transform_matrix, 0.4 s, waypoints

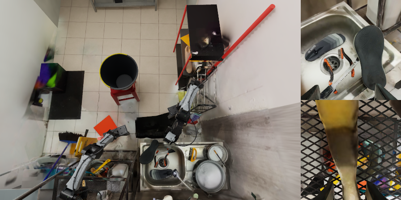R 314 -589 233, 26 -12 -96, -32 -95 3, 31. L 214 73 223, 52 -63 -58, -80 -59 -7, 53. Camera 119 -26 1382, -20 8 -98, 37 93 0
right matrix: 0.914 -0.316 0.256 0.314 -0.296 -0.948 -0.116 -0.589 0.279 0.030 -0.960 0.233; gripper: 0.031
left matrix: 0.298 -0.801 0.519 0.214 -0.497 -0.594 -0.632 0.073 0.815 -0.069 -0.576 0.223; gripper: 0.053

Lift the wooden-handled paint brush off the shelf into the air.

right matrix: 0.919 -0.293 0.263 0.317 -0.277 -0.956 -0.095 -0.585 0.279 0.015 -0.960 0.228; gripper: 0.018
left matrix: 0.298 -0.801 0.519 0.214 -0.497 -0.594 -0.632 0.073 0.815 -0.069 -0.575 0.223; gripper: 0.051
